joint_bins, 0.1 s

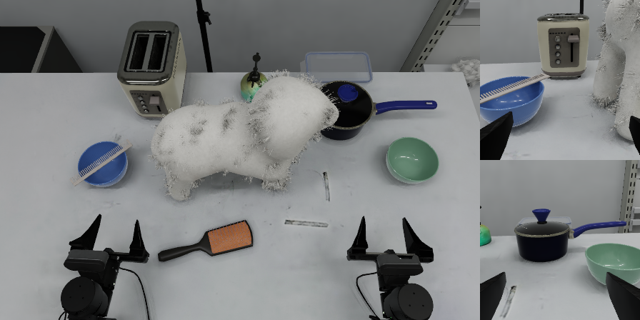R joints 0 -1 0 2 1 0, 245 -310 126, 100 -3 0, -3 -100 -2, 88. L joints -2 2 -1 0 1 0, 245 286 123, 99 -7 -8, -7 -100 0, 88. Camera 19 -19 895, 45 3 -89, 1 -100 -3

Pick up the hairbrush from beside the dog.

128 128 128 128 128 128 255 124 139 137 120 128 133 162
